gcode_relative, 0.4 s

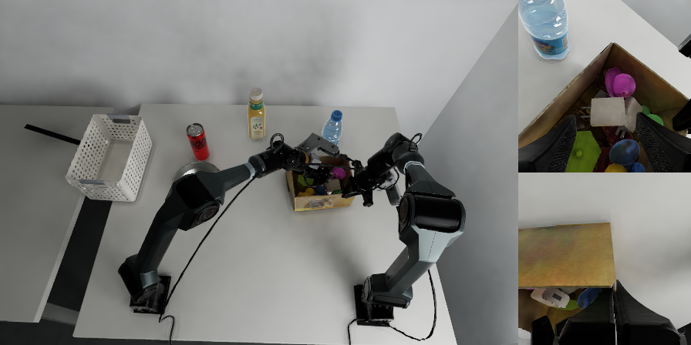R 286 -244 92, -8 43 -90, -99 -12 3, 3. L 356 -162 101, 32 -56 -76, -68 -70 22, 68. Camera -167 -8 939, 52 3 -85, 5 -100 -1

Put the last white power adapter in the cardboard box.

T1 G91 G1 X0.2 Y0.4 Z0.0 A0.0 B0.0 C0.0 S34.0
T2 G91 G1 X-27.5 Y36.3 Z22.9 A-0.8 B0.7 C0.1 S67.2
